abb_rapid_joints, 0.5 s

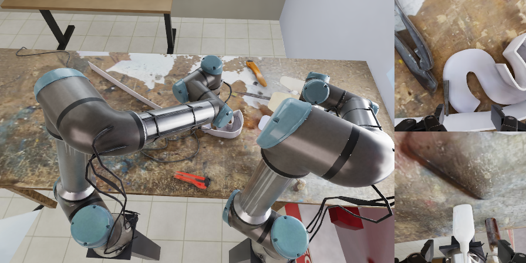R joints 61 -79 111 -81 -99 169, 323 -376 108, -64 18 -75, -27 -96 0, 88. L joints 43 -67 98 -121 -90 -199, 509 -47 86, -1 0 -100, -46 -89 1, 68. Camera -108 -26 993, 50 2 -86, 5 -100 0
T_ROB_R: MoveAbsJ [60.8,-78.9,110.8,-81.2,-98.9,169.4], vmax, fine, tool0;
T_ROB_R: g_MoveTo 87.6;
T_ROB_L: MoveAbsJ [43.4,-66.9,97.9,-120.7,-90.3,-199.0], vmax, fine, tool0;
T_ROB_L: g_MoveTo 67.9;

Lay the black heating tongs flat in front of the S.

T_ROB_R: g_MoveTo 87.5;
T_ROB_L: MoveAbsJ [55.2,-52.1,78.9,-116.1,-90.5,-221.6], vmax, fine, tool0;
